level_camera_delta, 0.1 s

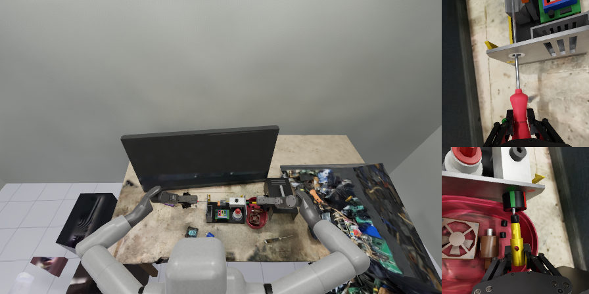R 239 1072 574, -55 75 37, 1 -43 90, 18. L -163 1068 582, 52 78 34, -2 41 -91, 20. Camera 1149, 1 72 70, 100 -1 0

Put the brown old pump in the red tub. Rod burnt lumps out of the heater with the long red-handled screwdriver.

R500499501500500500482 L490501500500500500480
